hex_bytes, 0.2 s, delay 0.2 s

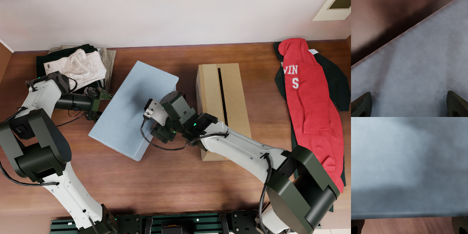R -72 676 258, -56 75 35, 46 -6 89, 73. L -249 698 328, 76 63 17, 35 -62 70, 70. Camera 798, -2 93 38, 100 2 0

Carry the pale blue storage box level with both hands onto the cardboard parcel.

8008017F98057F380327B8077F58008078047F82EF
